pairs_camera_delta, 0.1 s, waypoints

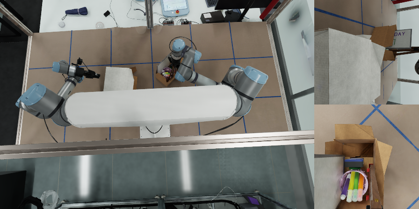R 137 -305 1453, 0 23 97, 73 66 -16, 14. L -476 -229 1485, 89 16 43, 46 -16 -87, 37. Camera 1645, -1 -22 -98

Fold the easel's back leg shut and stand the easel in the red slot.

R: position x=-2 y=+3 z=+3 grip=-13 | L: rotation rx=+0.1 ry=-0.1 rz=+0.0 grip=-1
